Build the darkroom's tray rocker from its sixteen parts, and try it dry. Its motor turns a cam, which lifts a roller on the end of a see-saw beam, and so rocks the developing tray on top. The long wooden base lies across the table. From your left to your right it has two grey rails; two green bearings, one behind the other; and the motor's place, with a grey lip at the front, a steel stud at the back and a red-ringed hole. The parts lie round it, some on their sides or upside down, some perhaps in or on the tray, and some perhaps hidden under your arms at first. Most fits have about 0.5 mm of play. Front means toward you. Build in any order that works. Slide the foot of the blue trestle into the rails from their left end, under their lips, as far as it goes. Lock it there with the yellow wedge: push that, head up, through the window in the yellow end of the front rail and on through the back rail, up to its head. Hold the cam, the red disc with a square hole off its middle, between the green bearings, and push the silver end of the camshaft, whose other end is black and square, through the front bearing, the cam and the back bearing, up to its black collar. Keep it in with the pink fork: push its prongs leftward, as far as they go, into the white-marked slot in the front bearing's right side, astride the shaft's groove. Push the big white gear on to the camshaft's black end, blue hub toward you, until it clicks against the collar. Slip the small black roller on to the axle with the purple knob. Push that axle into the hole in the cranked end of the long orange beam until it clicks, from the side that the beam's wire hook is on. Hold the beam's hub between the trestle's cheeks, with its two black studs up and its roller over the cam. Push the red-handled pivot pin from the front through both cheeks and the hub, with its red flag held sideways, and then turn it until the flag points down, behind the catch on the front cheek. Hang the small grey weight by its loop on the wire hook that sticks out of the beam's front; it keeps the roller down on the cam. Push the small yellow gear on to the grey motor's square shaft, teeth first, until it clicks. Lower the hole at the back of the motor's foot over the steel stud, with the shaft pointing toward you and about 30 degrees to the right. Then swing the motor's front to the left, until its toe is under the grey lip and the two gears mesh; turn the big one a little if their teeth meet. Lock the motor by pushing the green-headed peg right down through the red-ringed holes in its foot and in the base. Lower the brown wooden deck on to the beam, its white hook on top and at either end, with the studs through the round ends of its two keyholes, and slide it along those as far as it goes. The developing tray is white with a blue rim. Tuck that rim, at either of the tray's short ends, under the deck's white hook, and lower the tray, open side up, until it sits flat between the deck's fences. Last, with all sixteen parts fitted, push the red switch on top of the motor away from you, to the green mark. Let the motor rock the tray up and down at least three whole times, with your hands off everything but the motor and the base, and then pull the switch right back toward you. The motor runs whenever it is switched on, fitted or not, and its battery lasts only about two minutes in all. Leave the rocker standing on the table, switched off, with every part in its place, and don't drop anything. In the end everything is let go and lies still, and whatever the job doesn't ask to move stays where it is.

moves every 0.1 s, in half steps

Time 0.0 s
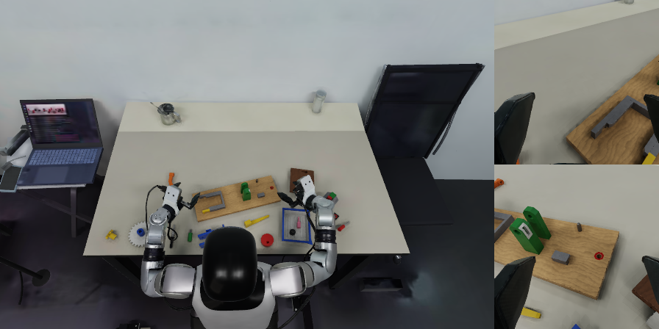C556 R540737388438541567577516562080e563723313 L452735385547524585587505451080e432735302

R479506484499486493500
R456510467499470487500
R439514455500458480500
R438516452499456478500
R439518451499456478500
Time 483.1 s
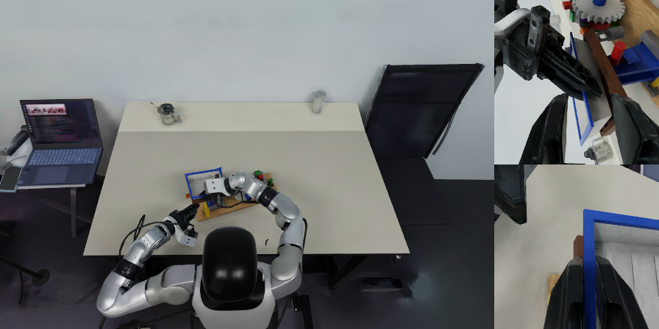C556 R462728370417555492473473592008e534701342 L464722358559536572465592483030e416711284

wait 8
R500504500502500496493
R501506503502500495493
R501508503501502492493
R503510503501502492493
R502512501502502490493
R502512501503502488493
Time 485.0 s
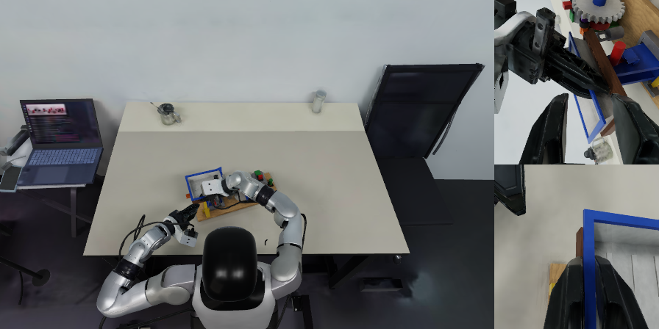C556 R462731370423563494471473592008e533699343 L464722358559536572466592483030e416711284

R502506501
R502506501
R502506501
R502506501
R502504501
R502504501
R502504501
R502504501
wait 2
R503504499
R502502495
R503502493
R504502491
R504502491
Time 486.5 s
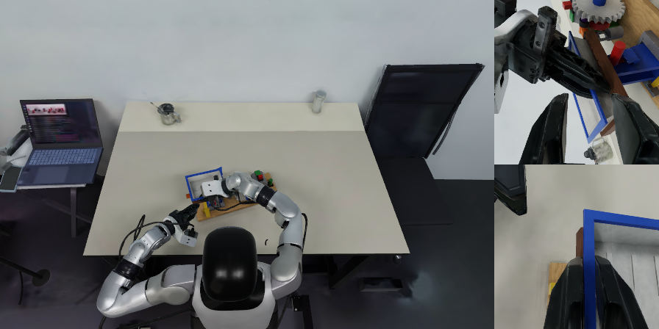C556 R462731370423564496471471591008e533699343 L464722358559536572466592483030e416711284

R505502494
R504500495
R504500495
R504500495
R503500497
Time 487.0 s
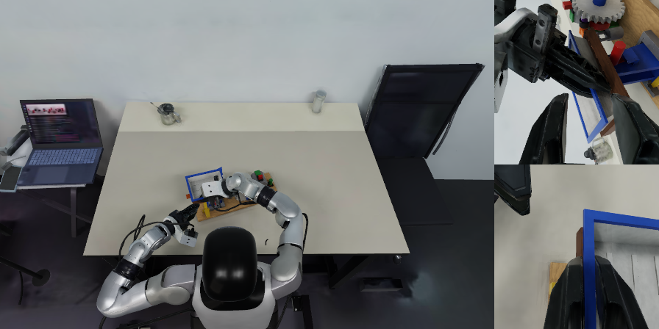C556 R462731370423564496471471591008e534699343 L464722358559536572466592483030e416711284

R503502497
R503502497
R502500496
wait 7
R501502498498500499517
R501502498498500499517
R498496499501500503513
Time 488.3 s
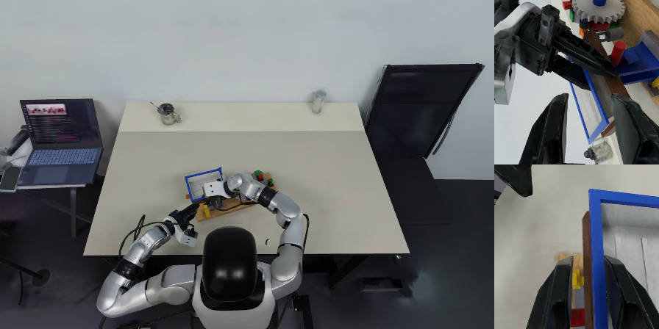C556 R465733370425566495472476593022e534700342 L464722358559536572466592483030e416711284

R488484497506496507500
R488486497506496507500
R488488497504498506500
R494490499
R496492498
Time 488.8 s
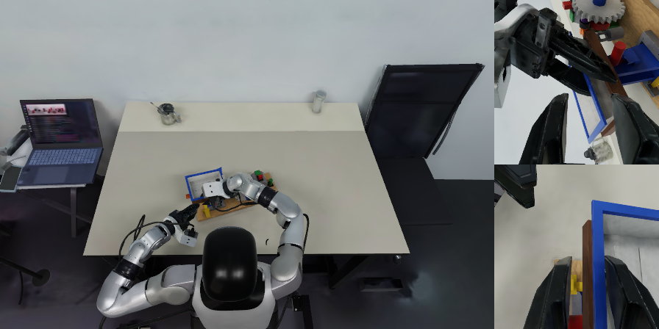C556 R463732369424564495471473592023e535699342 L464722358559536572466592483030e416711284

R497494501
R514478502
R531462503
R541452501
R540450498
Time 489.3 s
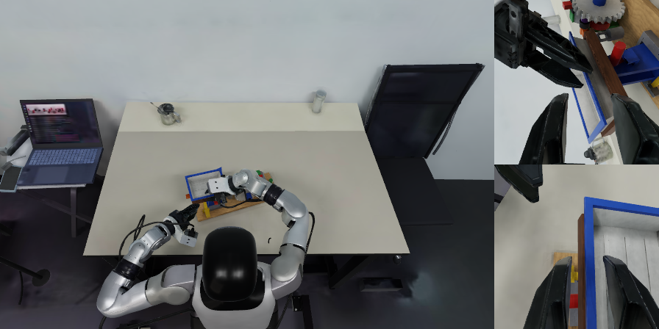C556 R469726370424564496472473592023e539697342 L464722358559536572466592483030e416711284

R541462506497514503510
R547472512495530506510
R550484516494542508506
R546490514491542509500
R544494513491542509500
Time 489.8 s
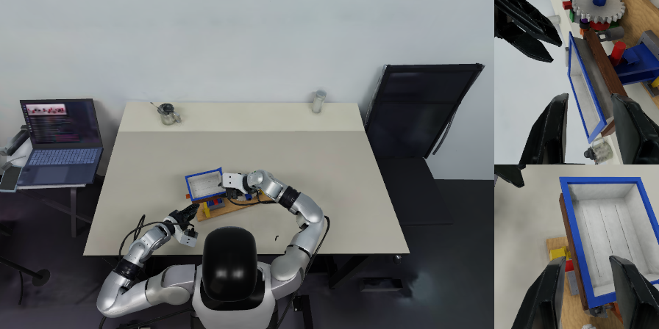C556 R479721374422561511494475597032e549695338 L464722358559536572466592483030e416711284

R549494518493544510500
R549496518494544508500
R551498519494546508500
R551500519494546508500
R553502519494546508500
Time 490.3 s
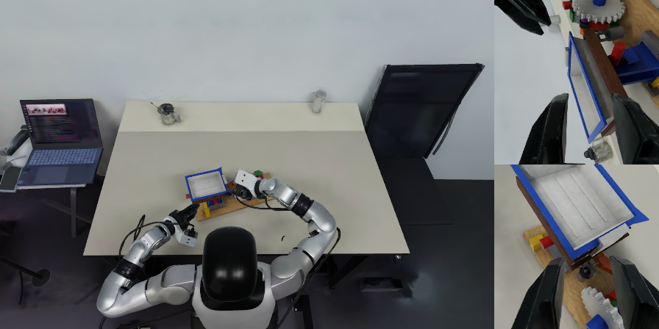C556 R490721378426558535529480594032e558696333 L464722358559536572466592483030e416711284

R553504519494544508500
R553506519493544510500
R555510520493546510500
R553510519494546508500
R555514520494546508500
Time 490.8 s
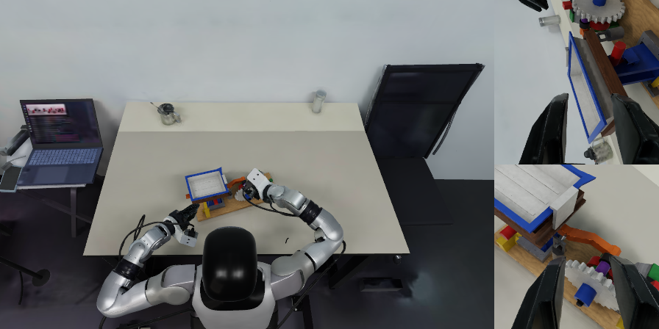C556 R503724383440555558563488577032e563699327 L464722358559536572466592483030e416711284

R555516518494544508500
R557518519496546509500
R556518521496546509500
R555520520496544509500
R549520518496540509500
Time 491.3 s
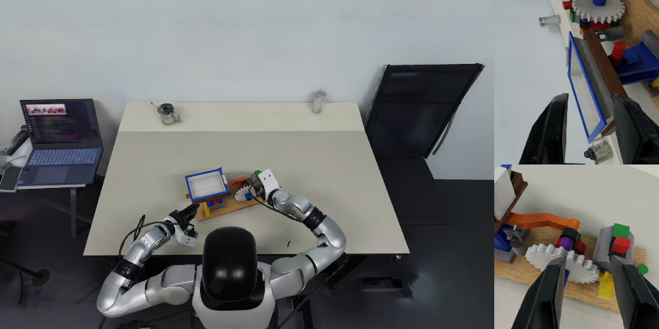C556 R515729387458555572585495553032e565703323 L464722358559536572466592483030e416711284

R539516515498532505500
R526514516498524504500
R519516517498518504500
R519520517498516504500
R518518515497512501500
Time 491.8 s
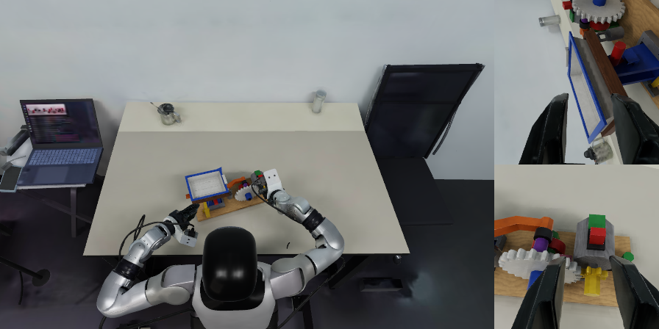C556 R519732390468555577592500539032e565707323 L464722358559536572466592483030e416711284

R517516512498512499500
R515518511498510499500
R513516510500510500500
R515518511498510499500
R512514508499508497500
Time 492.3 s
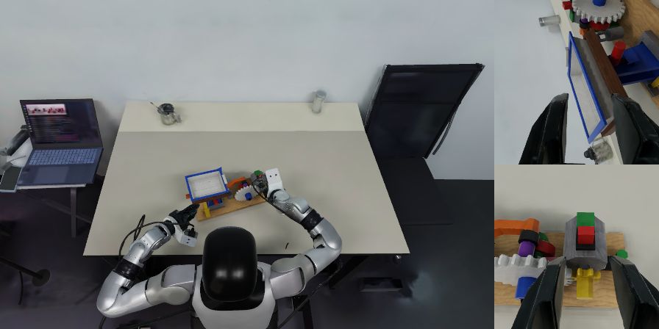C556 R521734392472555578595501532032e564708323 L464722358559536572466592483030e416711284

R507510503
R506504501
R504504500
R503504499
R504504500
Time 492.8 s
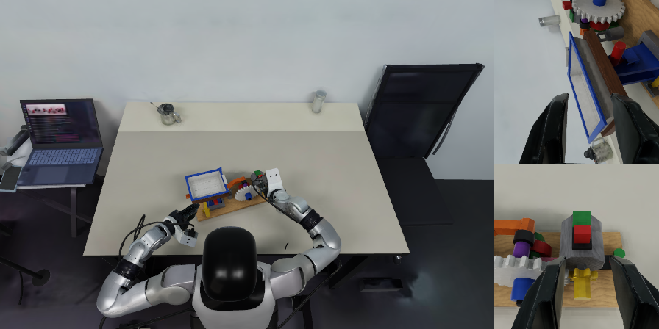C556 R522735393474556579595500531032e564709324 L464722358559536572466592483030e416711284

R503504499
hold
hold
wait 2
R493506516
R484510530502500501500
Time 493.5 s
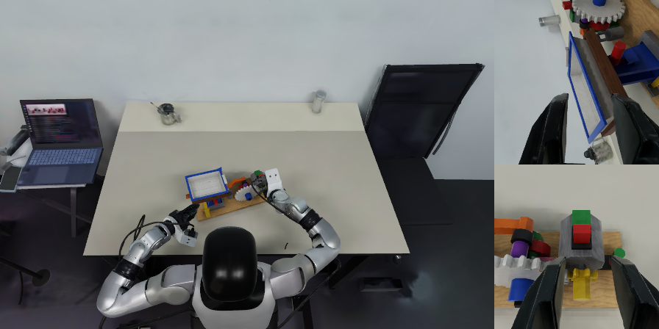C556 R521736394474556579595500531032e563709324 L464722358559536572466592483030e416711284

R487512534
R493512530
R493510525
R492508523
R495506520
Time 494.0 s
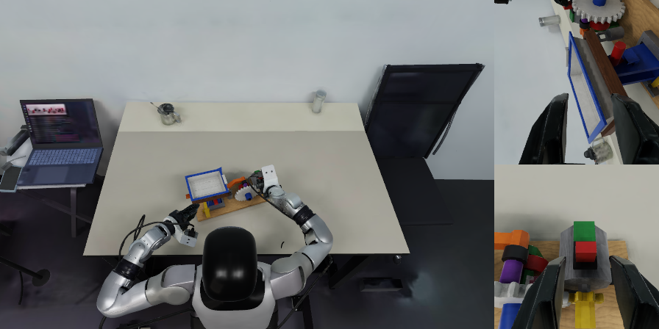C556 R519739399475556579595500530032e558711328 L464722358559536572466592483030e416711284

R496502514
R494502513
R493502515
R493504516504498502500
R496504514
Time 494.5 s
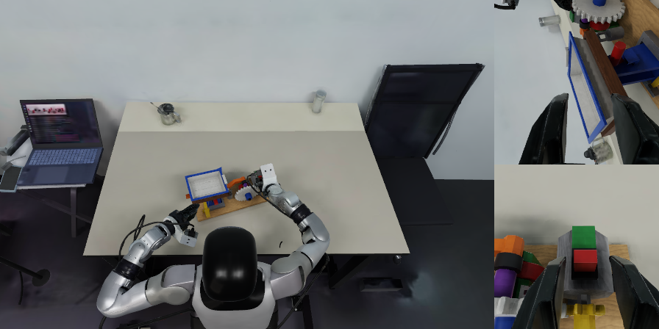C556 R518741401475556579595500530032e557711329 L464722358559536572466592483030e416711284

R496500509
R496498505
R495496502500498500467
R495496502500498500467
R495496502500498500480
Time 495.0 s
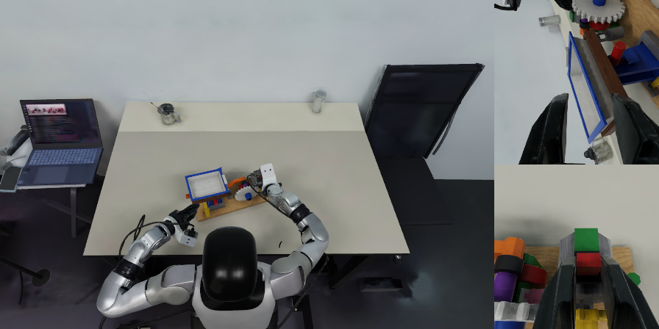C556 R517741402473555579595500532016e556712330 L464722358559536572466592483030e416711284

R499496502500500500485
R499496502500500500485
R499496502500500500485
hold
hold
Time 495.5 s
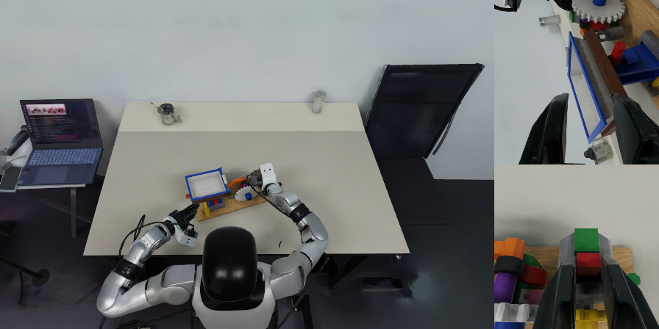C556 R517741402474555579595500532016e556711330 L464722358559536572466592483030e416711284

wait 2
R499500506
R498504510
R494506513498500499490
R496508514
R499510508
